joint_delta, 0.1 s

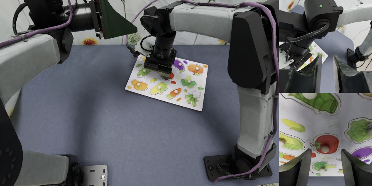R joints 29 126 98 -62 0 -40, 358 -80 28, 1 0 -100, 93 -37 1, 50. L joints -3 86 54 32 77 -32, 327 61 273, 17 -98 0, -83 -15 53, 19. Camera -25 77 565, 48 -7 -88, -8 -100 4

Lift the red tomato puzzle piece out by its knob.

R500503491511501503501 L500500500500500500501
